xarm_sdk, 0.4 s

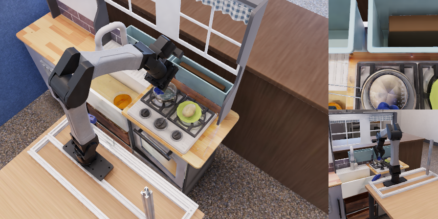R 357 -42 93, 47 1 -88, 0 -100 -1, 39. Camera -163 -485 982, 43 34 -84, 63 -78 0
arm.set_servo_cartesian([356.7, -41.6, 92.6, -179.1, -28.0, -0.3])
arm.set_gripper_position(449)

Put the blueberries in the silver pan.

arm.set_servo_cartesian([372.6, -45.3, 70.4, -180.0, -28.5, 0.1])
arm.set_gripper_position(406)
